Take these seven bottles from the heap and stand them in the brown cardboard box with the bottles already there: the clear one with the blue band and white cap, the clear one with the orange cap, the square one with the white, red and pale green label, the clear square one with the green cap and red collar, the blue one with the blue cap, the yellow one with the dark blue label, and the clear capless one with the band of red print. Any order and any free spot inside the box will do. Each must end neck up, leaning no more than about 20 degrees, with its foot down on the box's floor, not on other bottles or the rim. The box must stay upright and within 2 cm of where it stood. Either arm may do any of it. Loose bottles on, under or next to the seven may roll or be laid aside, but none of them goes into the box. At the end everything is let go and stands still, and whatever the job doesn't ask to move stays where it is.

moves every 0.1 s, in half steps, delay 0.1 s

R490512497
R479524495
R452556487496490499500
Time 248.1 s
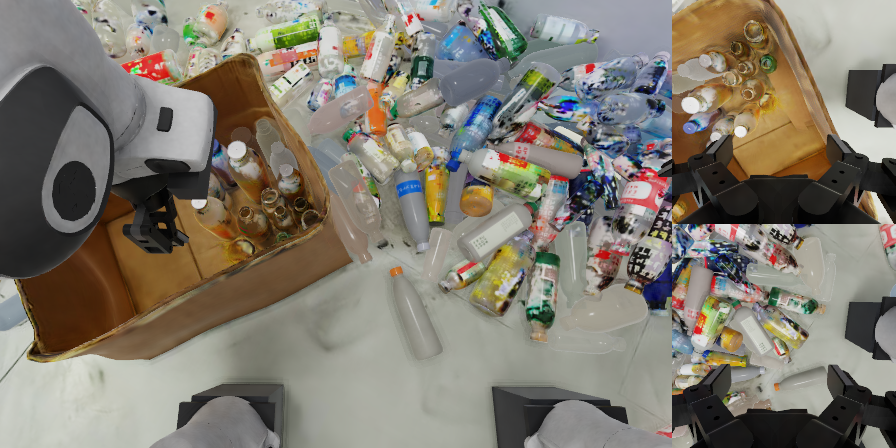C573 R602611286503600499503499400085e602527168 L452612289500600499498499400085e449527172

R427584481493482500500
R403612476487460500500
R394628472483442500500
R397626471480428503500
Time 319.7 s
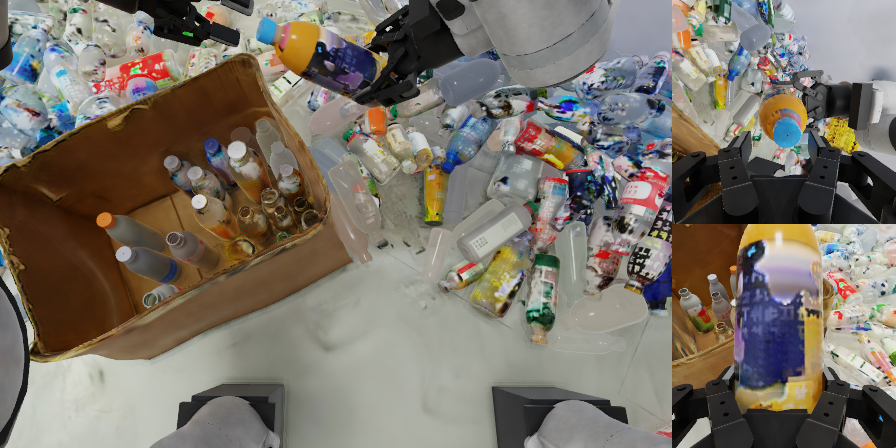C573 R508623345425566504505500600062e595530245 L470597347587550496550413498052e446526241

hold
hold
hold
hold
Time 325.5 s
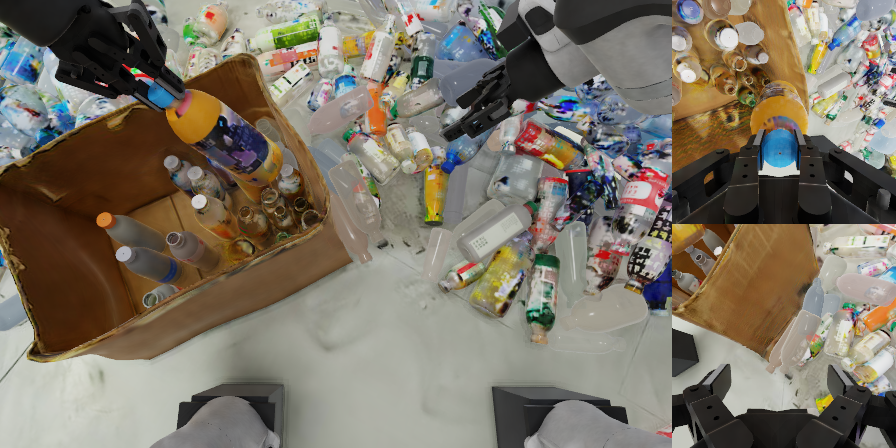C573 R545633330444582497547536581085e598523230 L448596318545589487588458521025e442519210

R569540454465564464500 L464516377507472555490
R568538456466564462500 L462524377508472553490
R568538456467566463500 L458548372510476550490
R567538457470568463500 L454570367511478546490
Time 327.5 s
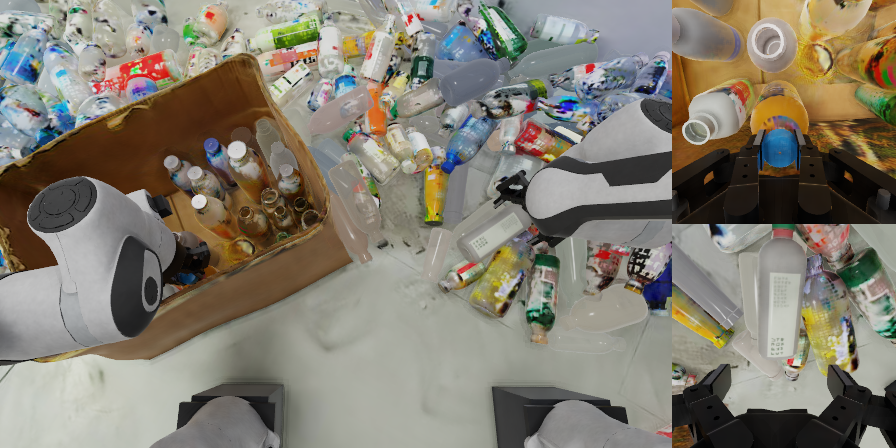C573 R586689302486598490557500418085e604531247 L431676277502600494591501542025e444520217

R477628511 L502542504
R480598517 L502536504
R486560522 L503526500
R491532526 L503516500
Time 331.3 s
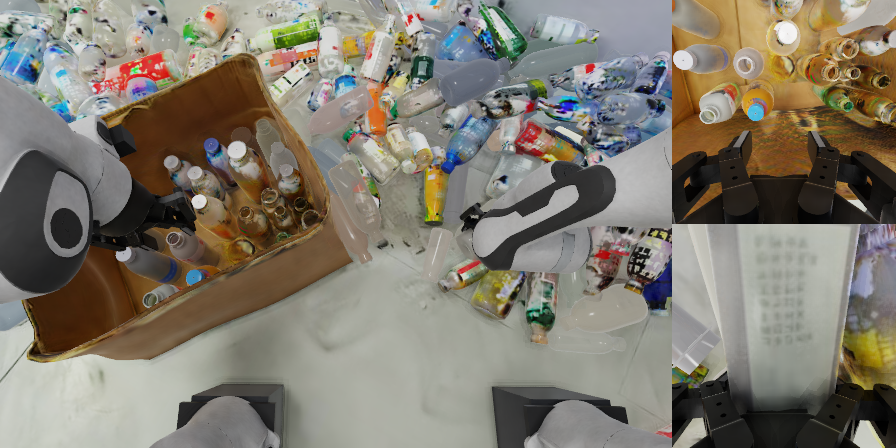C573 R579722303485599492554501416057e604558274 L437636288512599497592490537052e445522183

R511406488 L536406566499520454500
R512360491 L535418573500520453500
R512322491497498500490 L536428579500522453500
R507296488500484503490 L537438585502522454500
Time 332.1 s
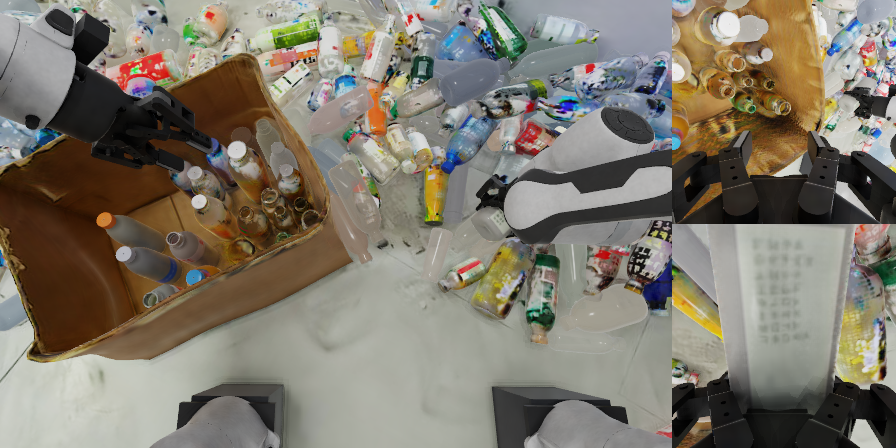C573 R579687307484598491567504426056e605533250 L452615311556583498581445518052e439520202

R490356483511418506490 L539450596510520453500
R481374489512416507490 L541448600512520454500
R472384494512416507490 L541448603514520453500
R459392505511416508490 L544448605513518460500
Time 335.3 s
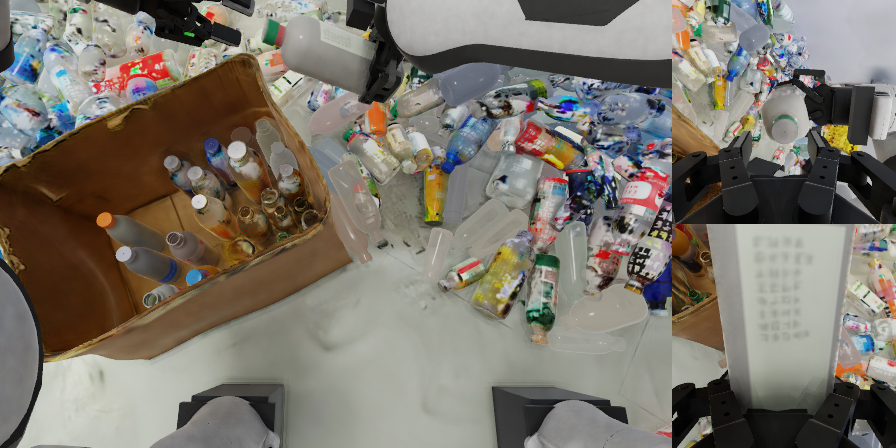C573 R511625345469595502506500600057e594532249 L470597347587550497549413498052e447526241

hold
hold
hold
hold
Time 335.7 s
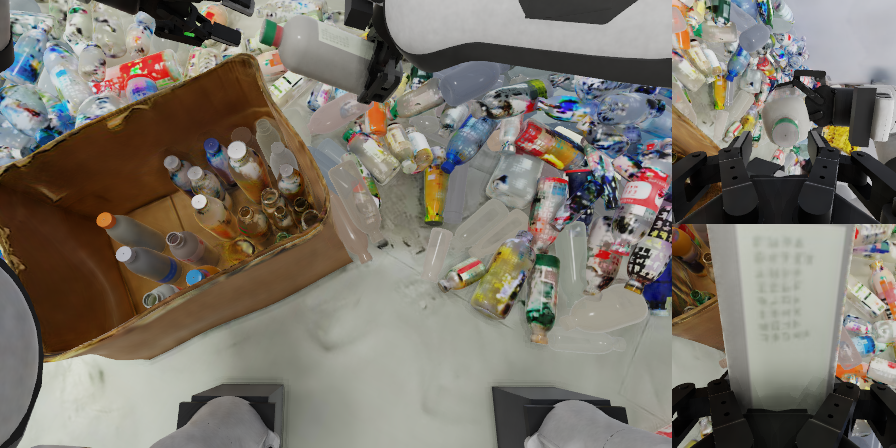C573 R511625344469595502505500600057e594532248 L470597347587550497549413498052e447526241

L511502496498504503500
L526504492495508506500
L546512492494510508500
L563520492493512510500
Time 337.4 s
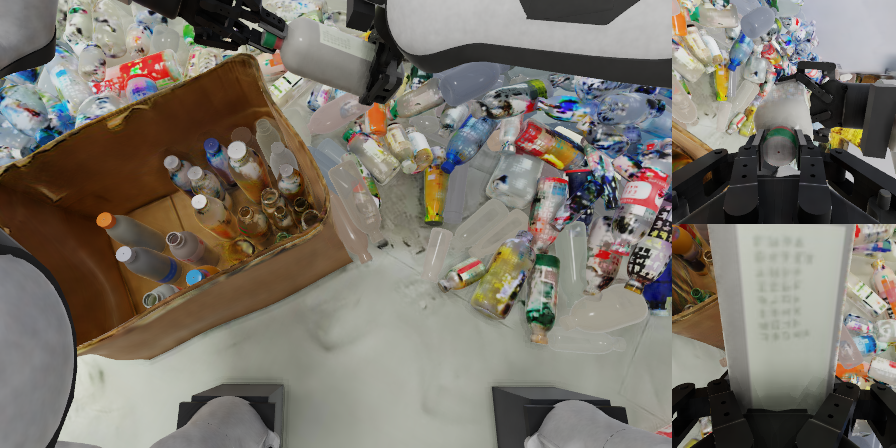C573 R511626344469595501505500600057e594532249 L480602346584554489554416497026e450527242

R499496502
R497496500
R497496500
R497496500
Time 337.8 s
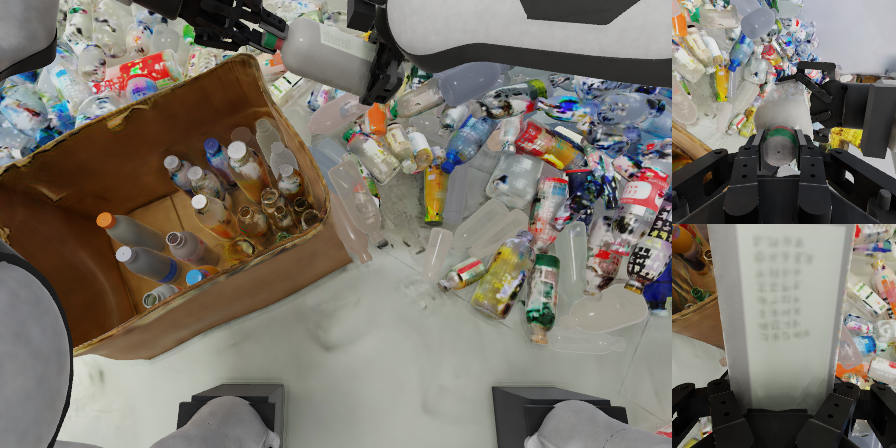C573 R511626344469595501504500600057e594532249 L480602345584554490554416497026e450527242

R497496500
R497496500
R497496500
R497496500500502500528
R499496502500502500528
R499496502500502500528
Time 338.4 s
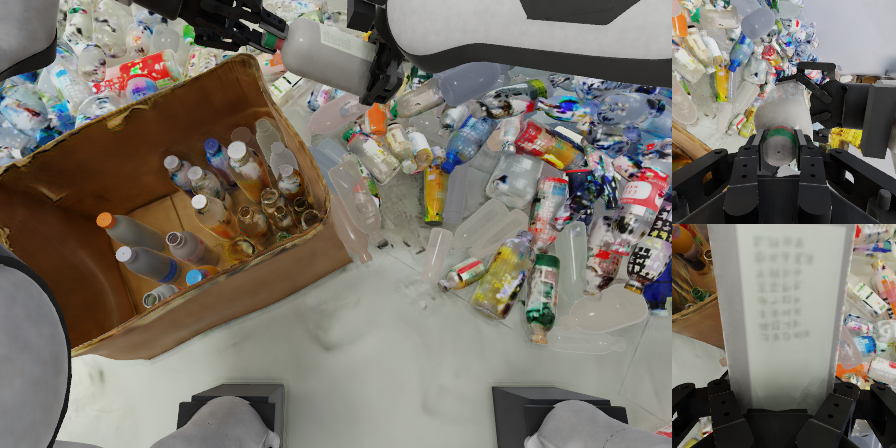C573 R511626344469595501504500600060e594532248 L480602345584554490554416498026e450527242

R499498502500500500521
R503504500498500499513 L496490502
R506510499 L494488505
R506510499 L494488505
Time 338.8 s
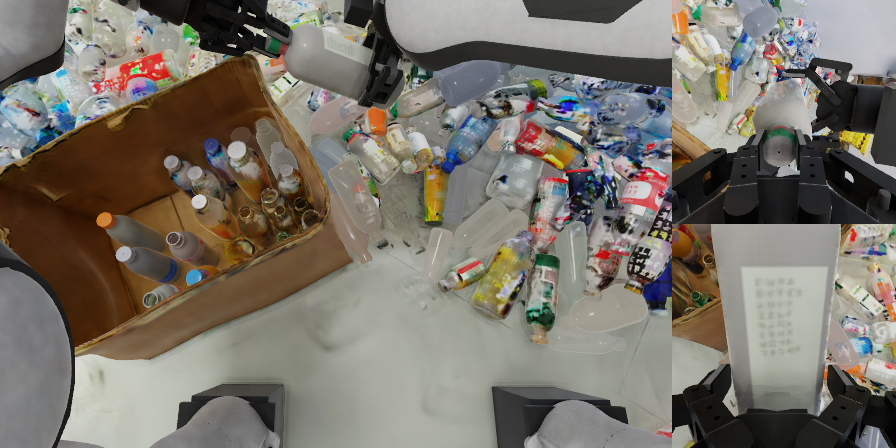C573 R510624345469595502505499600085e594532248 L481604345583554490554416499026e450527242

R506510499 L494488505
R506510499 L493488502
R504510498 L494492501
R501508498 L497494498
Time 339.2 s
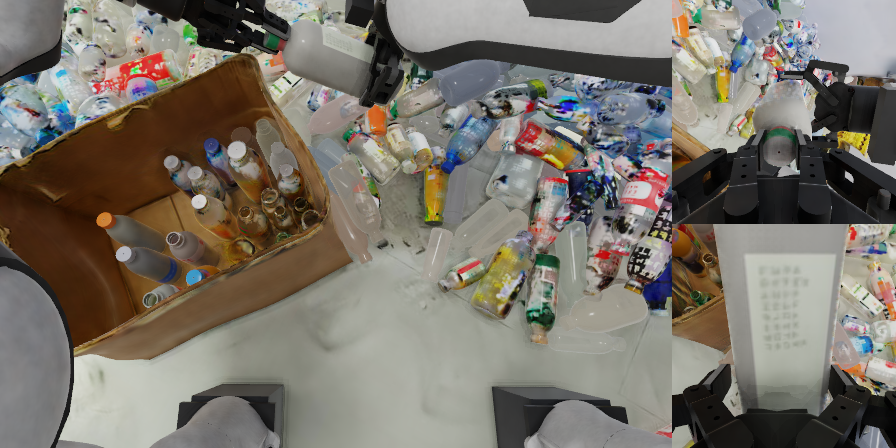C573 R511624345469595502505500600085e594532248 L481602346583554491555416498026e450527242

R498506499 L500498497
hold
hold
hold
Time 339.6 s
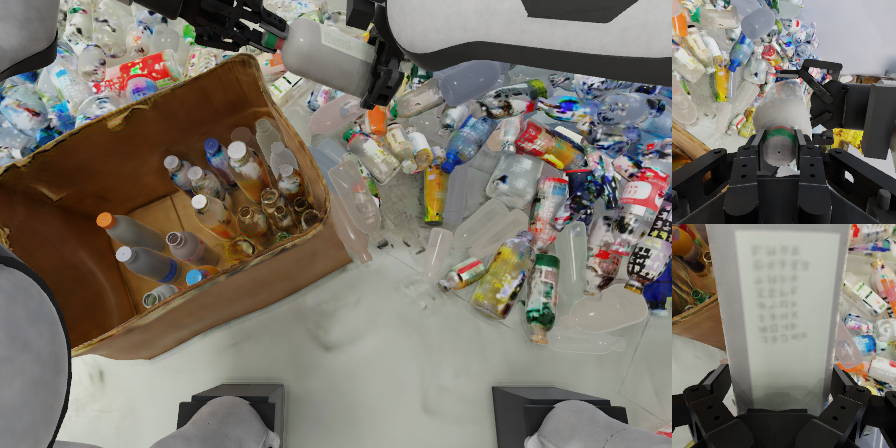C573 R511625344469595501505501600085e594532249 L480602345584554490554416498026e450527242

R510490500 L484498501
R523484499 L467496501
R554472500 L433490486498500506490
R586462499 L407486471499498512490
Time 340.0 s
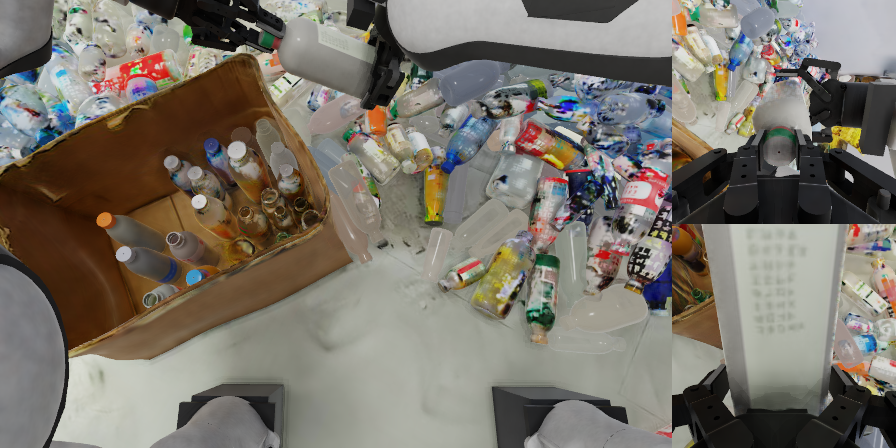C573 R512625344469595501505501600085e594532248 L478601345584553490553415499026e449526241

R624472500501510498500 L406488438492496531490
R651490497502522497500 L419486411487492548490
R645520493503542492500 L450482393483486560490
R629544491503558490500 L473482388485480564490
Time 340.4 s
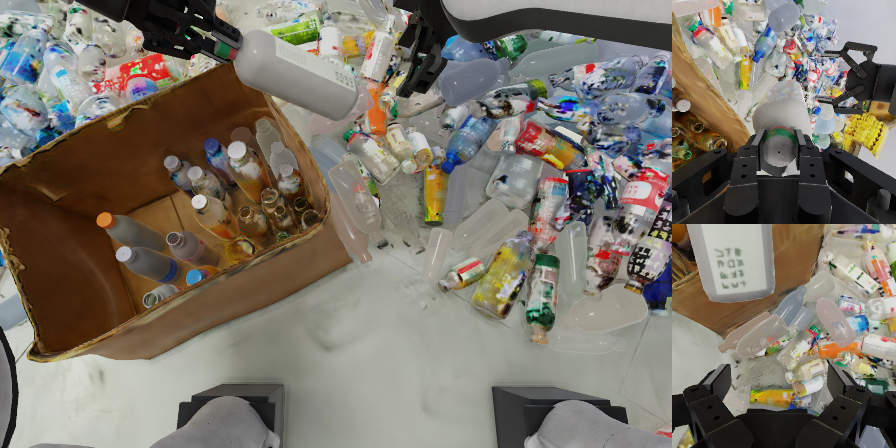C573 R528623347470596502511501599085e597529244 L464600339576564489565424504026e446524236

R600554489504570491500 L488486384488476566490
R578554488503576492500 L494494384491474566490
R570550492505578494500 L491504384494472565490
R570546497508580493500 L487510386498470566490
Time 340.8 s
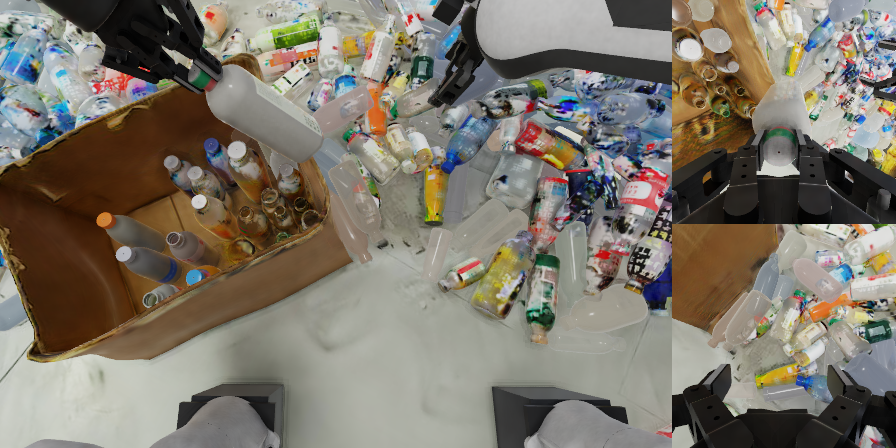C573 R543631348476597509543502590085e599527240 L460597324553584488585450517026e443520216

R570544500508580496500 L483520388500470567490
R570544500510580497500 L481526391504468568490
R569542501510580500500 L476548385507470565490
R567542500512580501500 L470570379511470563490
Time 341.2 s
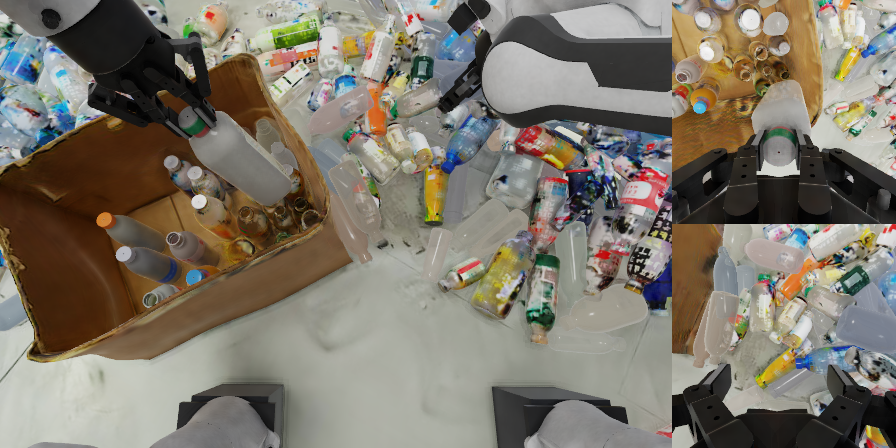C573 R553640349484597519575500566085e599527239 L458599309525596489593480531026e441520197

R564544500512578504500 L470608383512480544490
R560546500512578507500 L471638391514488528490
R556552502513578510500 L475666417514494515490
R551558505512578514500 L478680439510496510490
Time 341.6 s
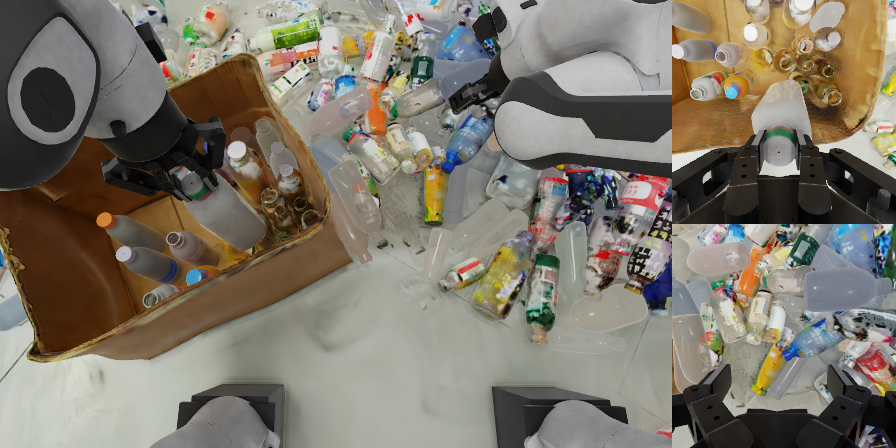C573 R563647349493596527595498532085e599527240 L455613293506599491592498540026e442523183

R545566506511578518500 L485688464510498507490
R540572507509578522500 L490688483508500509490
R535578506505578526500 L491690496507502508490
R531580508504576528500 L492692501504504508490
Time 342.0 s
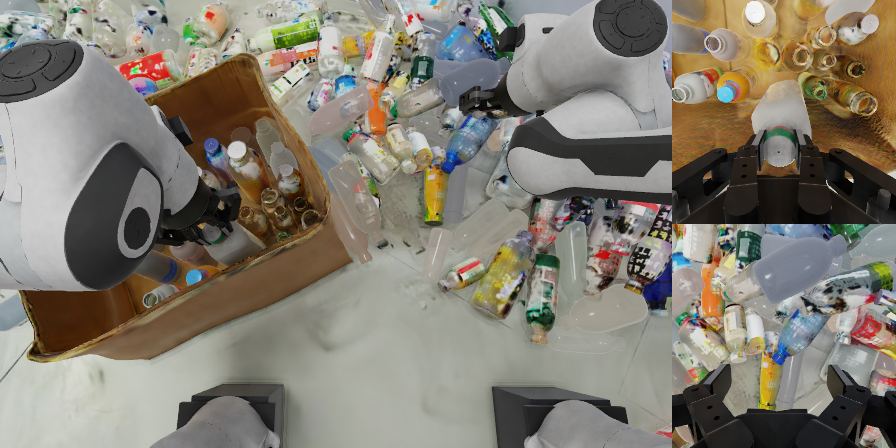C573 R571657350498595532600504493085e598529245 L454639287506600494590498543026e443522185

R528592509503576530500 L492688504502506507490
R526604509503576530500 L494684505501506506490
R516628509504564525500 L497658508500506503490
R508648513503552522500 L501634508
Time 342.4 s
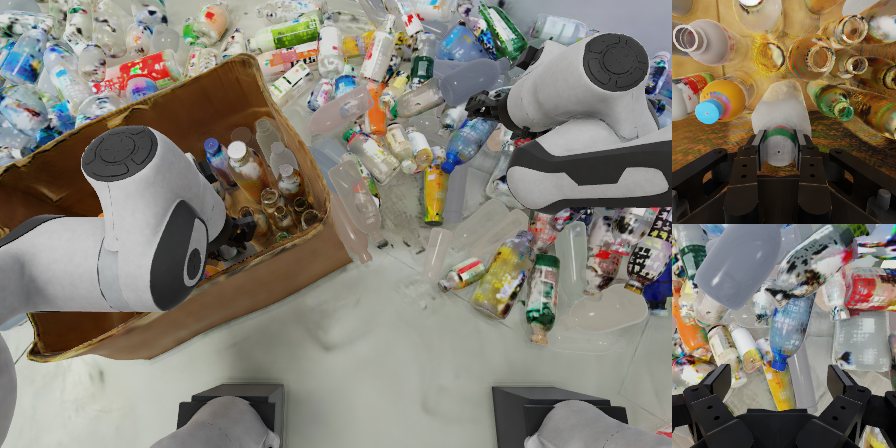C573 R577670350499594533589516456085e596535253 L453664286503600495590499543026e447519207

R498646526504534515500 L503600510
R492636541503520510500 L505570514503506502490
R492604548505510506500 L505550516503506502490
R492576551506506505500 L505540516504506501490
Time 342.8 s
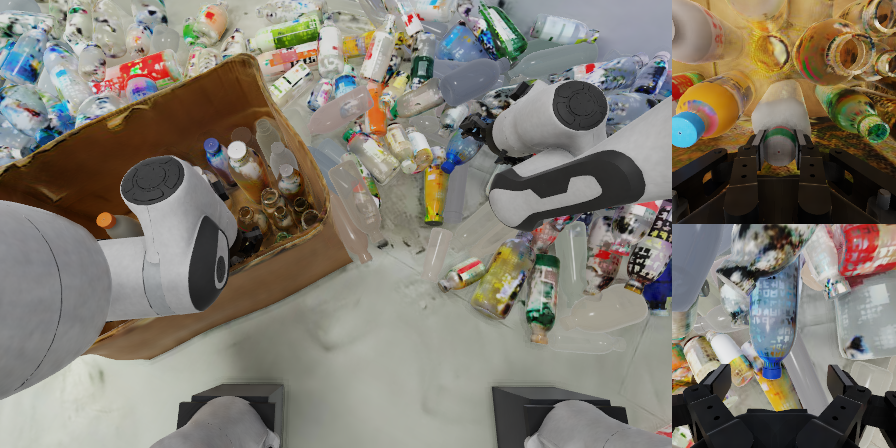C573 R578693350498595532579521442085e591547266 L452680285503600493590501543026e450522228

R493542542508506503500 L507526515504506501490
R495520534506506502500 L508518513506506502490
R495504524506504502500 L509510512506506502490
R494498518505504504500 L510508510506506502490
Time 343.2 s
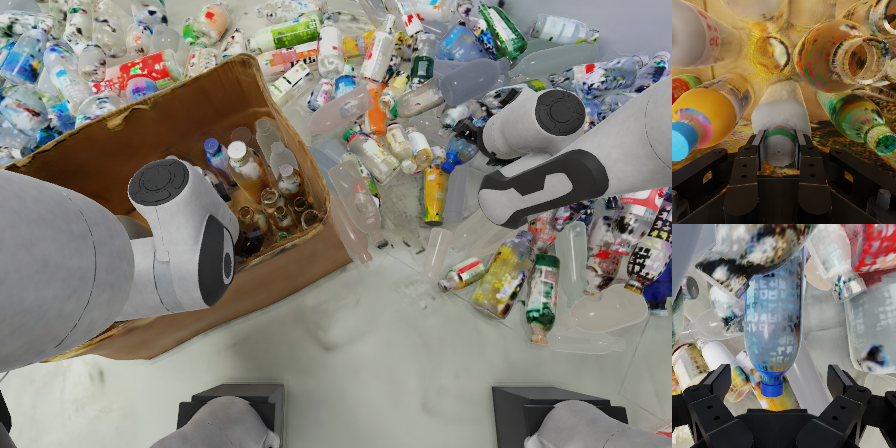C573 R577699353498595532579521442085e589554271 L452682286503600493590501543026e452523233

R497496515505504504500 L510508510506504502490
R496498512505504504500 L510508510506504502490
R497500510 L507508508504504501490
R496502505 L506508502
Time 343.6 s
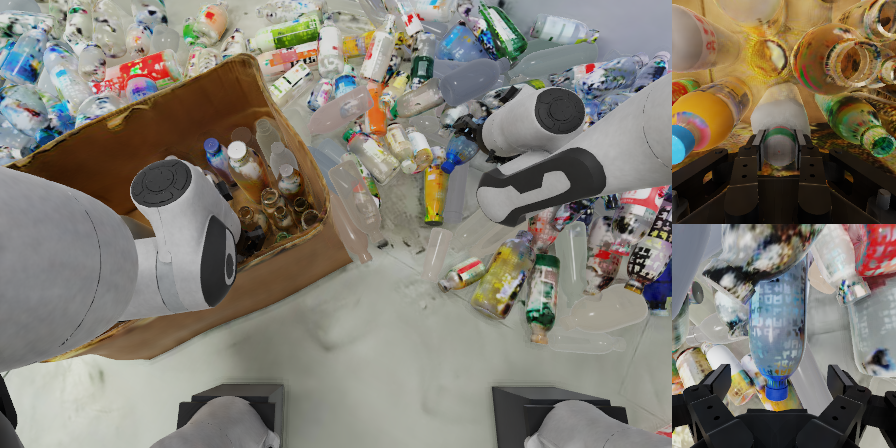C573 R577698355498594534578523441085e589554271 L452682287502600495591500542025e452523233

R498502503 L504508501
L503508500
L503508500
L503508500
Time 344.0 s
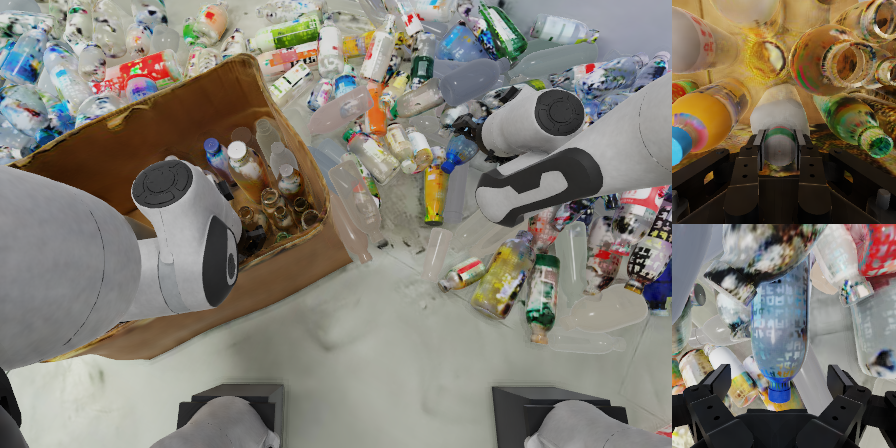C573 R577698356497594535577524441085e589555271 L453682287503600495591500542025e452523233

L503508500
L503508500
L501508498
R499514504502498501500 L501504498500502500527
R500528510502498504500 L501502498500502500527
R502554524504496505500 L501502498500502500527
R504576535504496505500 L503500500500502500519
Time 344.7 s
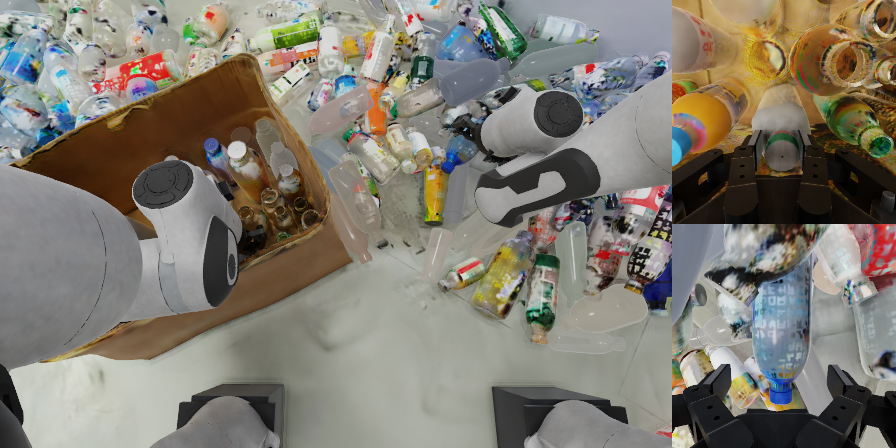C573 R577700356497593536577525441085e589557272 L453683287503600495591500542037e452523234

R505578541502496504500 L502498501502502501510
R505574541
R501560538 L503488502
R498548536 L502478501
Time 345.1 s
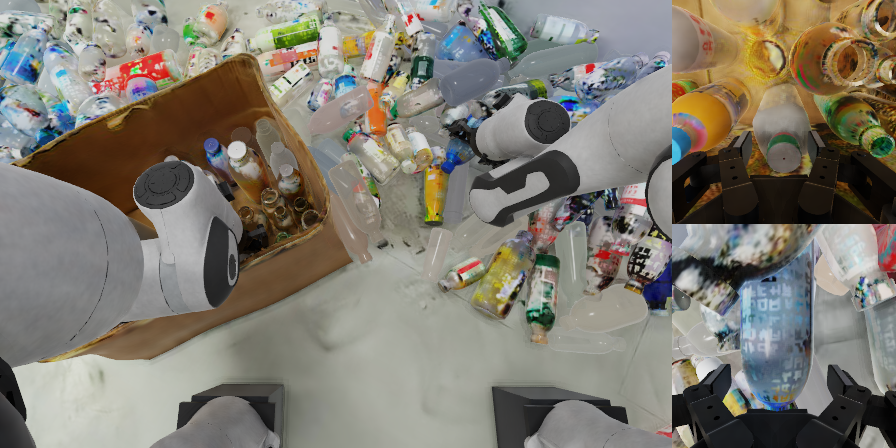C573 R578710360496593536577526441085e590565278 L453683287502600495591500542052e452523234

R498540533 L502456501
R500536530 L500434500
R501526523 L500402497
R501516516 L498378496
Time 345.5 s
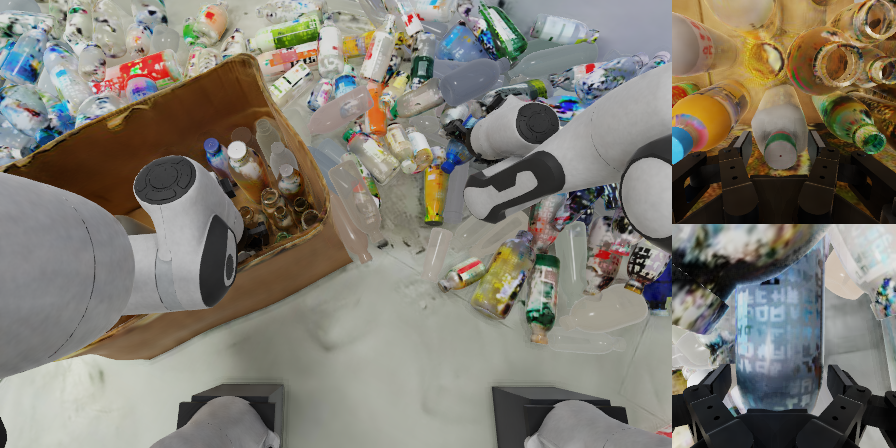C573 R577716364496593537577527442085e590572280 L453678288502600495592501540052e451522227

R503508510500496503460 L497356498
R502504507499496502460 L492344497
R505504504499496502460 L490340503
R510506500498498499460 L491342508
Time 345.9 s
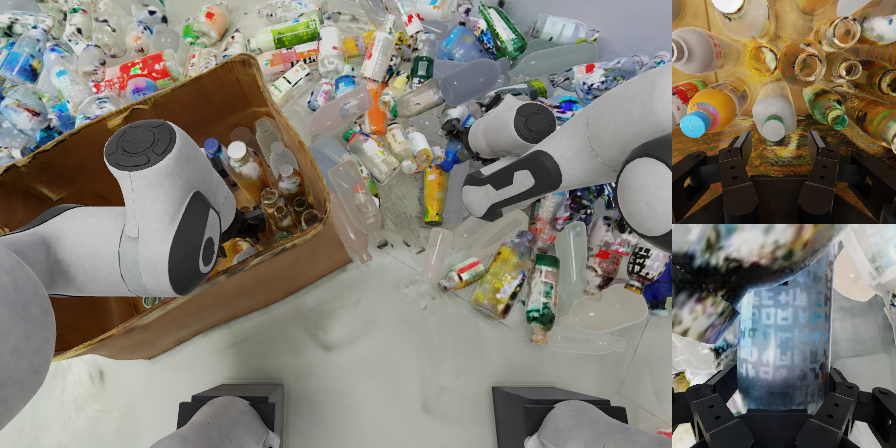C573 R576716365494593538577528442069e590573281 L455663290503600494592499540052e447519211

R510510497498498499460 L494350518502502494500
R508512499498500499460 L497356528501506488500
R501508486498500499460 L499372534501510476500
R492504474498500499460 L505384541500514463500
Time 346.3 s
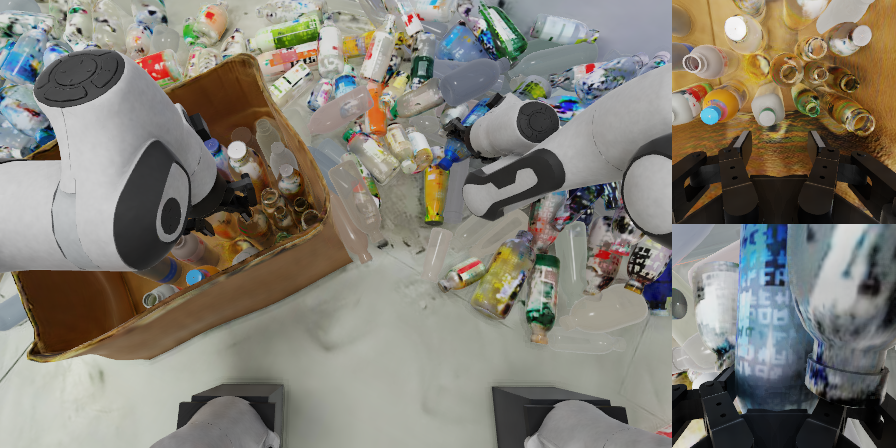C573 R576716365494592538577528443063e591573281 L456642295507600496592495539052e444520195

R478498452 L508402543500518456500
R464492431 L514414545501520451500
R451484414 L518422550503522452500
R444476401 L518430556503522452500
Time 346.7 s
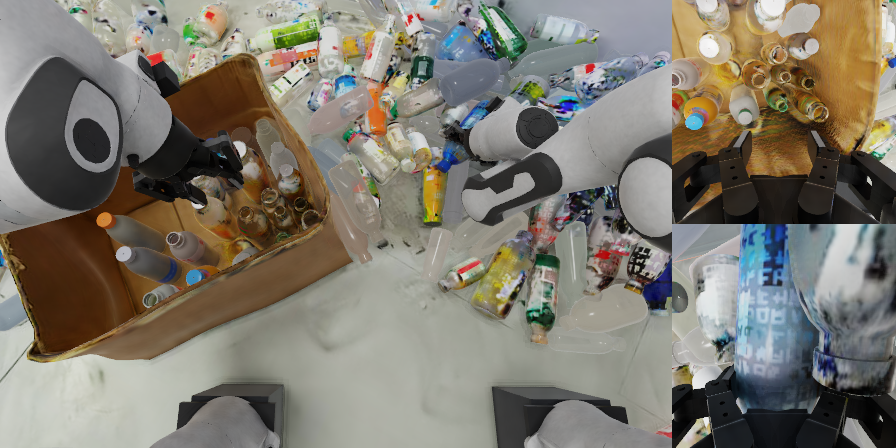C573 R574716362493592539578529444062e588572280 L458625304531595498591472530052e440520195

R442458393494502498490 L518436563504522454500
R446444388494502498490 L519440569504522454500
R459398400 L518444573506522452500
R470356416 L519448576507520453500
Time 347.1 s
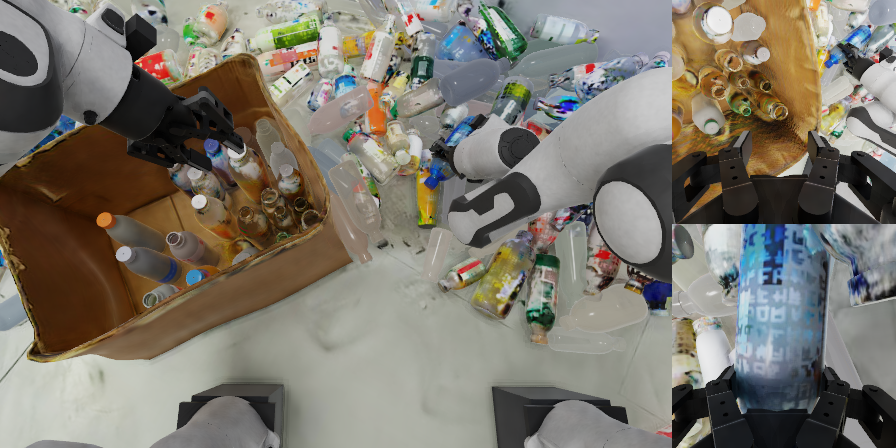C573 R564713350493593537579528445062e580565275 L461616313552585498584449520052e439520203

R488316439499512502490 L516450579510520453500
R502292454498518503490 L517454582512520454500
R503286460495530506490 L515454583512518454500
R498288459492536511490 L516454586513518455500
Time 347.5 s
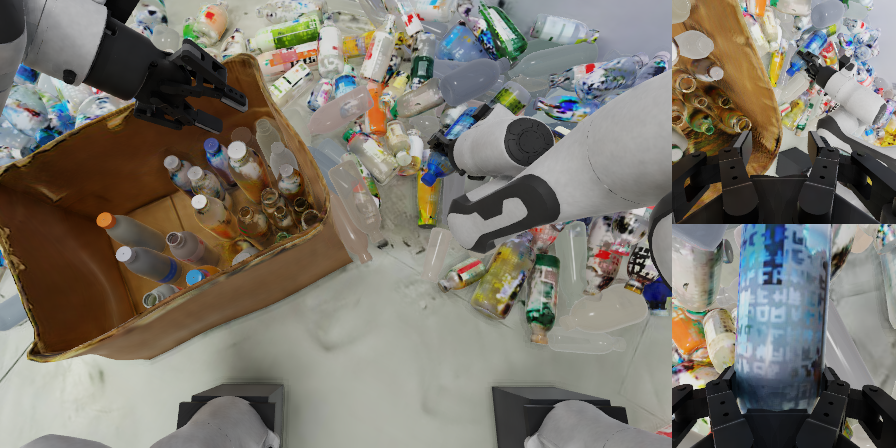C573 R561693348493592539576530442062e579551265 L464610323569572498572431511052e441520215

R476298455491544516490 L517452592514516458500
R457308453491550518490 L516450596514514461500
R432322454488552523490 L512452591510512470500
R413336456485554527490 L507456582507510480500
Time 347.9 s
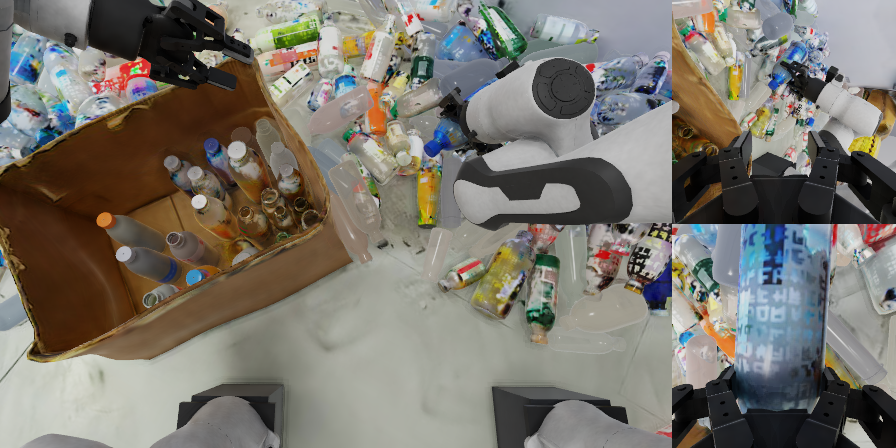C573 R556662348495592539558534426062e583533246 L469602338584554499554416501052e446523231

R395352460476552532490 L499464562504508488500
R387364471471550536490 L496468546502506494500
R374380482464548538490 L492474524501506496500
R362392488461546539490 L488478509
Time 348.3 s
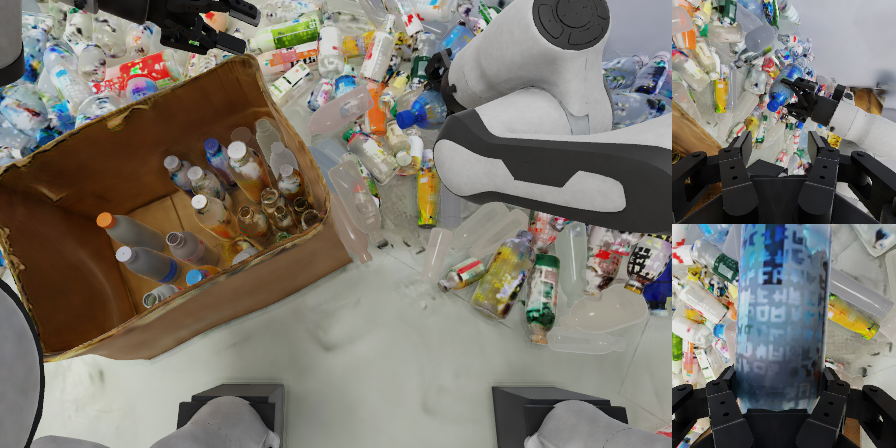C573 R541643345489594531536533413062e585527235 L471600346586552498552414498052e448526240

R353404491457544538490 L487482500
R346412493454544536490 L486482495
R343418501455538531490 L488482493
R341424507455534527490 L489486494
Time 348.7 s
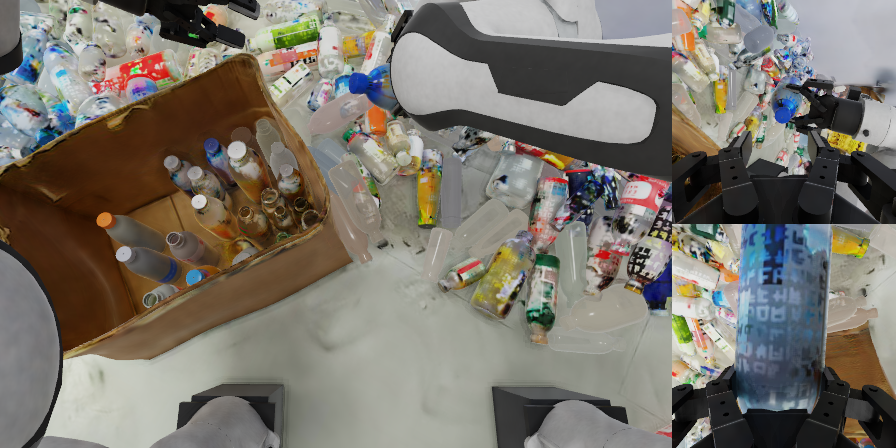C573 R519628344474595516510519402062e583527234 L471599348586551497551414497052e449527242

R354434509464524518490 L494490495
R367442511473518513490 L500496497
R398456510482512507490
R422466507488508503490 L504500501
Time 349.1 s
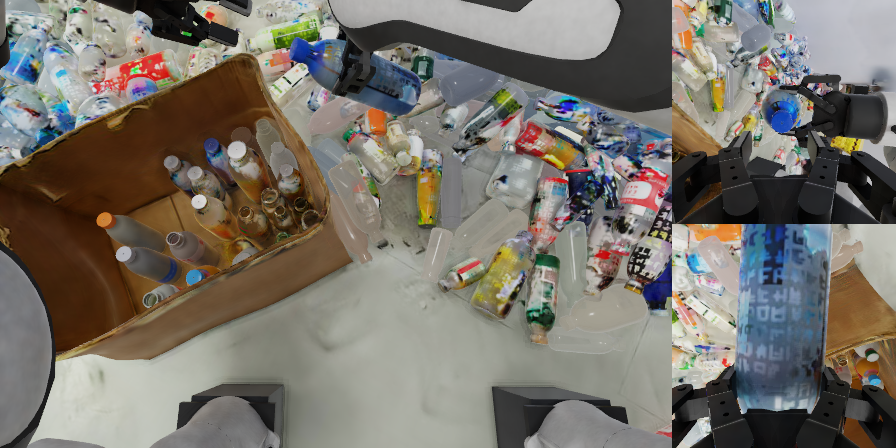C573 R499617345465594505498505400062e577531240 L469597347586550496550413497052e448527242

R456480502490506500490
R476488499493504500490
R491492496493504500490
R496494492496504499490
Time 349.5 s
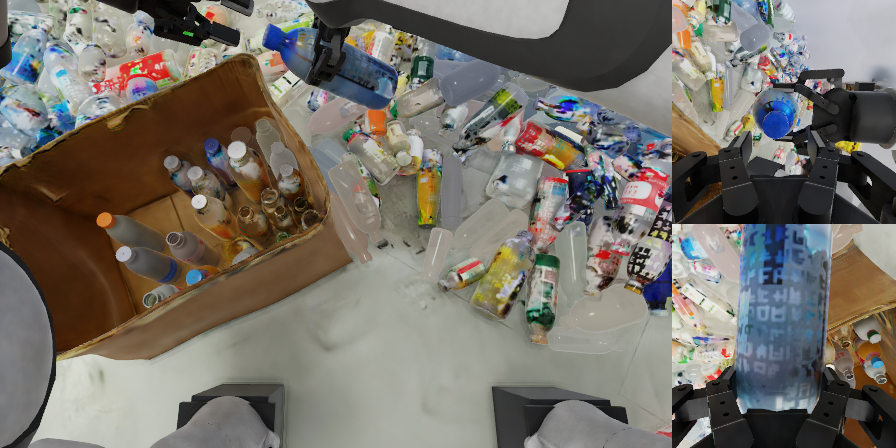C573 R491615347464593503497502400062e574534243 L470597347587550496550413497052e448527242

R498492489496504499490
R498492489
R500492490
R499494492
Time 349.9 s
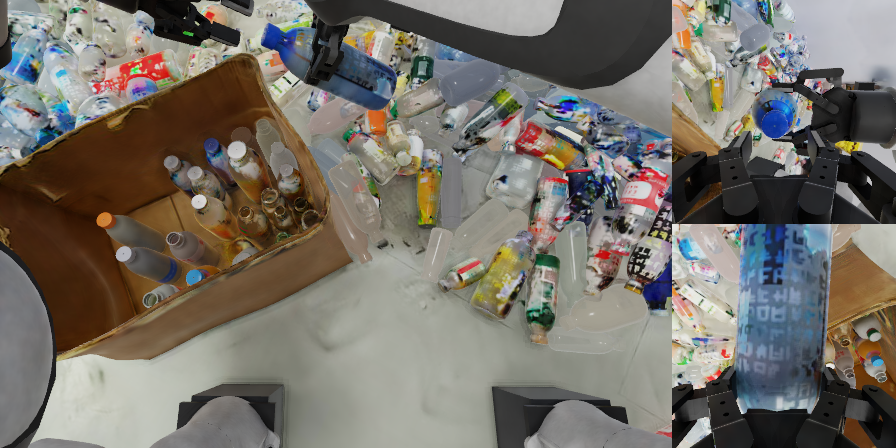C573 R491614346464593502495501400062e574534244 L470597347587550496550413497052e448527242

R500496493
R502498494
R504498495
R505498496
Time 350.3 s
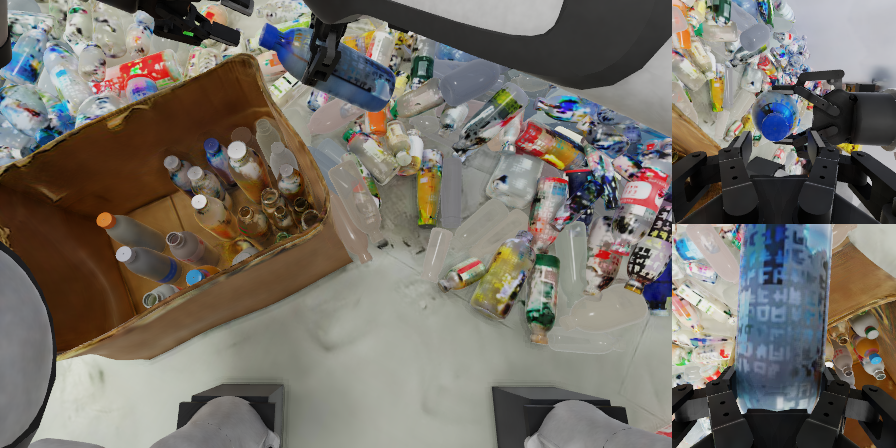C573 R490614346464593502495500400062e573534243 L470597347587550496550413497052e448527242

R507498498
R505498496
R504498498
R502500497
R502500497
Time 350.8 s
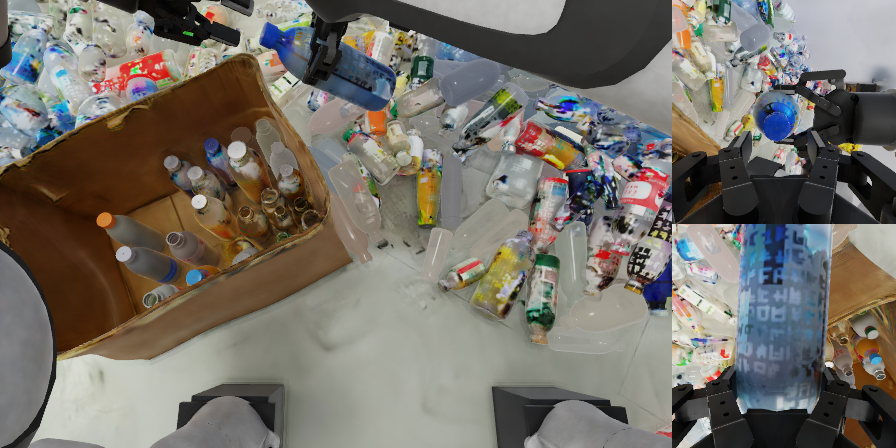C573 R491614346464593502495500400062e574534243 L470597347586550496550413497052e448527242

R502502497
R502502497
R502502497
hold
hold
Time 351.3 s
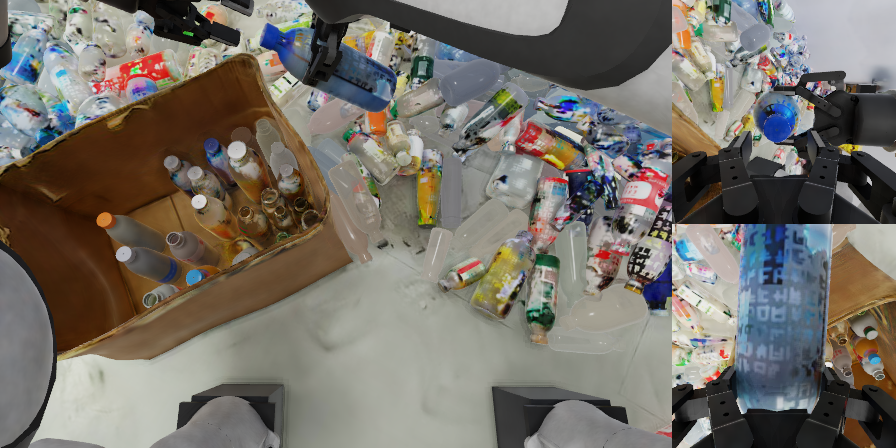C573 R491614346465594502495500400062e574534243 L470597347586550496550413497052e448527242

hold
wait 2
L513510502501496498500
L525520503504492498500
L546532502505490496500
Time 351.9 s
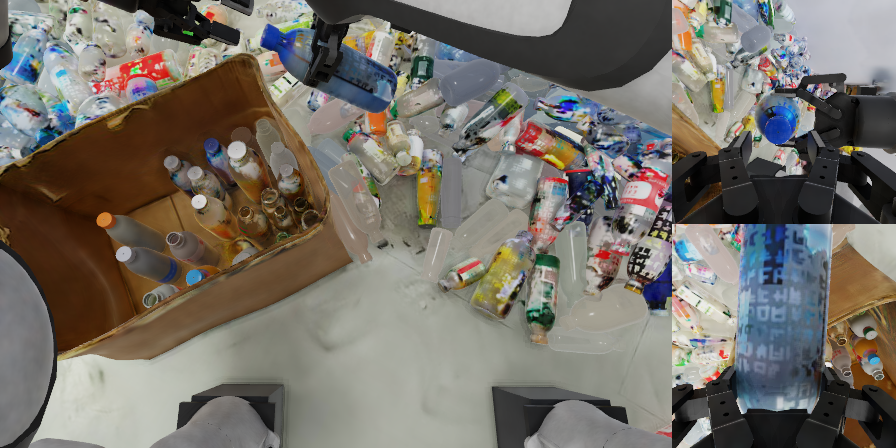C573 R491614345465594502495500400062e574534243 L470598348586550497550414497052e448527242

L562538494505488494500
L562532486504492495500
L554522480504496495500
L534506478
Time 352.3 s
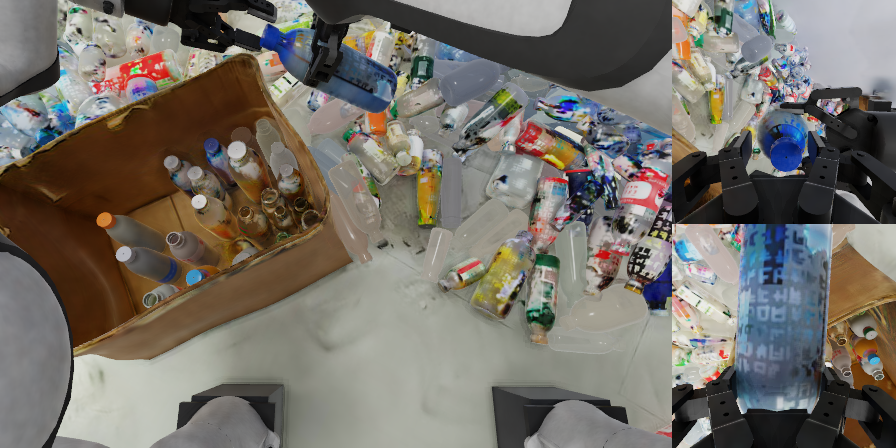C573 R491614345465594502495500400062e574534243 L477604350587550502550413498052e450527242

L518494479
L507490480502496497460
L506488482502496497460
L506490482500498497460
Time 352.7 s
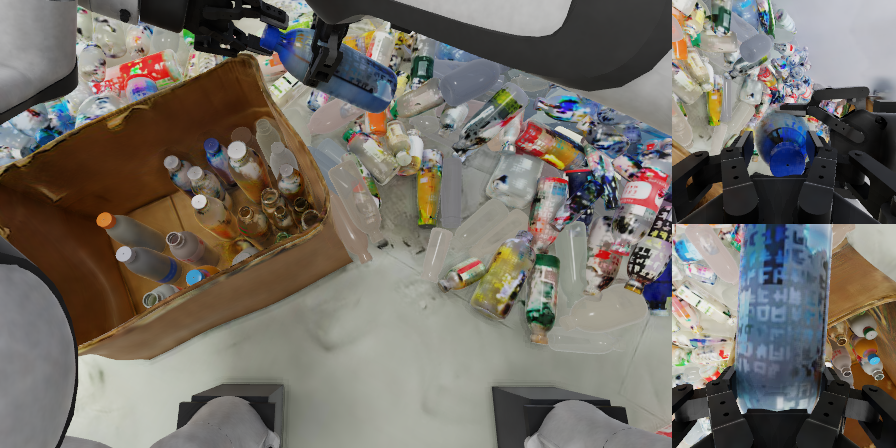C573 R491614345465594502495500400062e574534243 L479605350587549503549413498044e450526241

L507490480500498497461
L506496482500498497471
R501498506 L506498485498500499476
R502498507 L508498486498502499476
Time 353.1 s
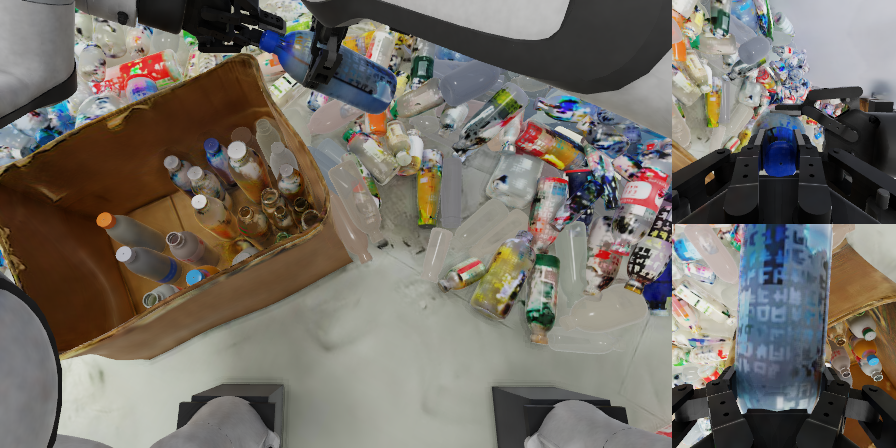C573 R491614345465594501496500400062e574534243 L479604349587549504549413498024e450526240

R504498508 L508496489498502499476
R503498510 L508498489
R503498510 L507498490
R502498511 L507498490
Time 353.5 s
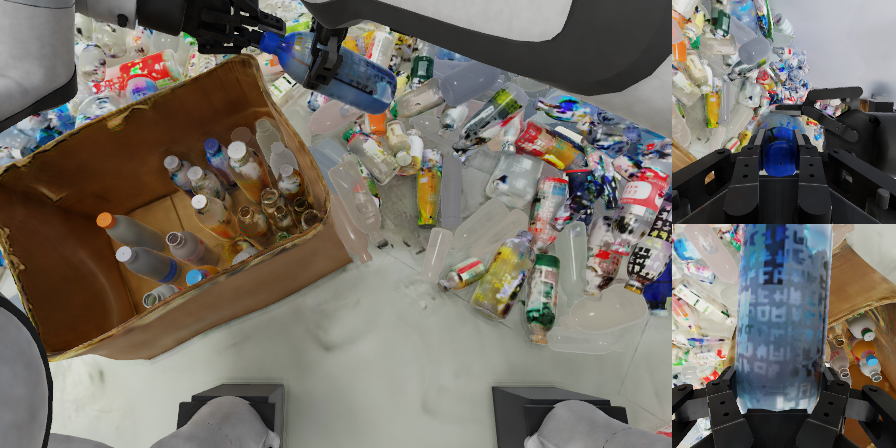C573 R491614344465594501496500400062e574534242 L479604349587549505549413498024e450525239

R502498511 L507498490
R502498511 L507498490
R502498511 L507498490
R502498511 L507498490
R502498511 L507498490
R502500511500502500523 L507498490
R502500511500502500523 L507498490
R502500511500502500523 L507498490
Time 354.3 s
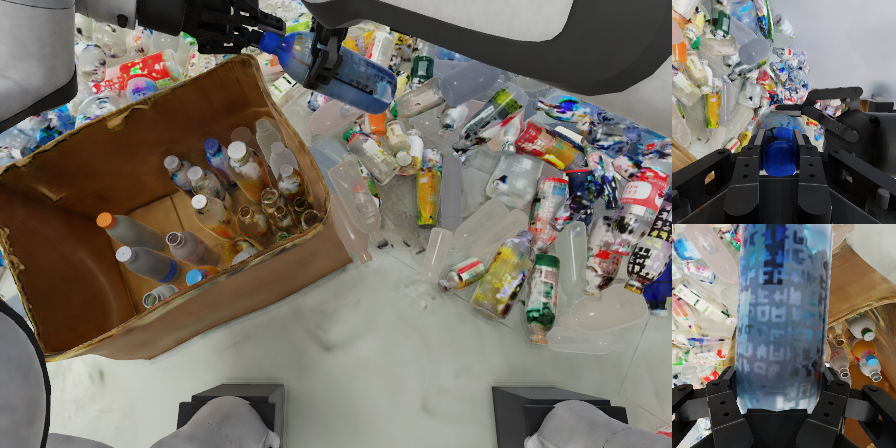C573 R491614344465594501496500400065e574534242 L479604349587549505549413498024e450525238

R500500510500502500517 L506498492
R498500506499502502508
R496500505
R495500504 L496500502
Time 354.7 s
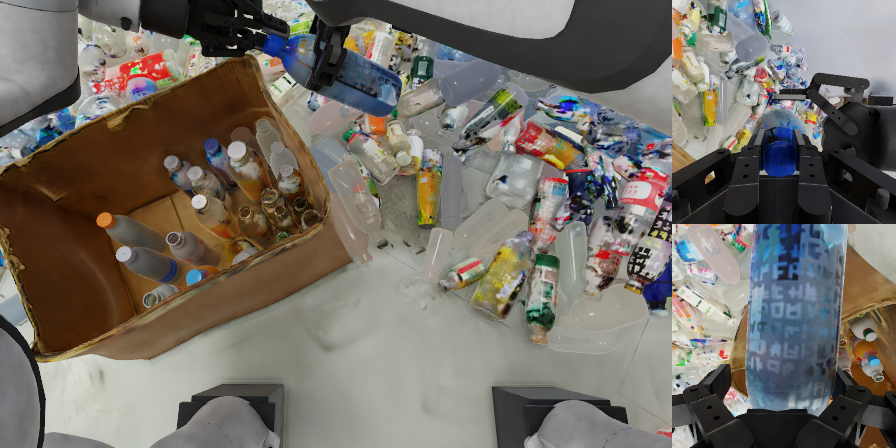C573 R491614345465594502495500400085e574534242 L481604347588548504548412498024e450525238

R495500504 L496500502
R495500504 L496500502
R495500504 L496500502
R496500502 L496500502
R496502502 L496502502
R496502502
R497504500
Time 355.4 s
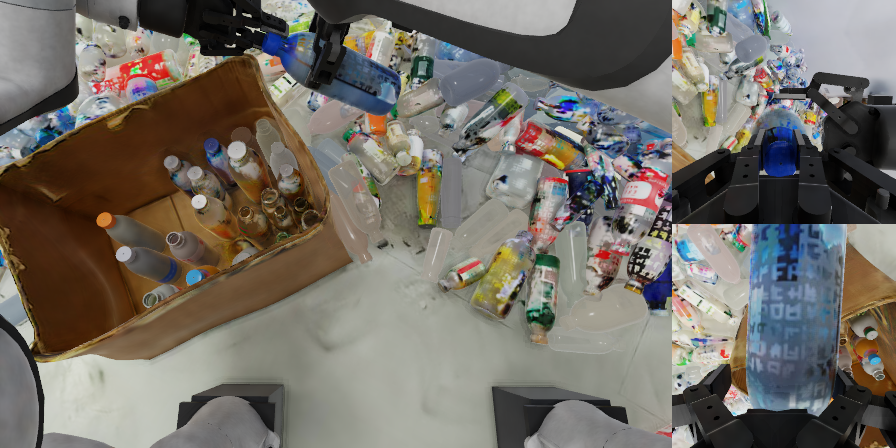C573 R491613346464593502495500400085e574534243 L480604347588548505548412498024e449525238

R507498500 L484500501
R516492499 L470496500
R534480498 L434490496499500504490
R552470496 L397486491498498509490
